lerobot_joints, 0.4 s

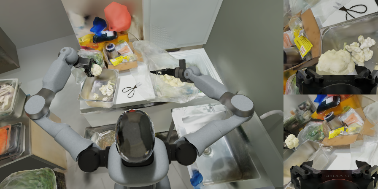R joints -124 -32 79 93 126 -24 -19, 614 -150 270, 52 74 -42, 54 -67 -51, 102. L joints 129 41 -94 -67 -27 -1 67, 673 287 253, 41 -30 -86, -85 22 -48, 92. Camera -195 -17 1185, 55 -2 -83, -7 -100 -2
{"right_j1.pos": -123.7, "right_j2.pos": -32.3, "right_j3.pos": 79.2, "right_j4.pos": 93.1, "right_j5.pos": 126.1, "right_j6.pos": -24.1, "right_j7.pos": -19.3, "right_grip.pos": 100, "left_j1.pos": 128.6, "left_j2.pos": 40.6, "left_j3.pos": -94.4, "left_j4.pos": -67.1, "left_j5.pos": -26.9, "left_j6.pos": -1.3, "left_j7.pos": 67.0, "left_grip.pos": 90}

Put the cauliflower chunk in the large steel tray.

{"right_j1.pos": -123.3, "right_j2.pos": -32.5, "right_j3.pos": 78.5, "right_j4.pos": 93.0, "right_j5.pos": 126.3, "right_j6.pos": -23.9, "right_j7.pos": -19.4, "right_grip.pos": 100, "left_j1.pos": 136.2, "left_j2.pos": 39.5, "left_j3.pos": -90.8, "left_j4.pos": -66.5, "left_j5.pos": -23.5, "left_j6.pos": -2.9, "left_j7.pos": 59.7, "left_grip.pos": 51}
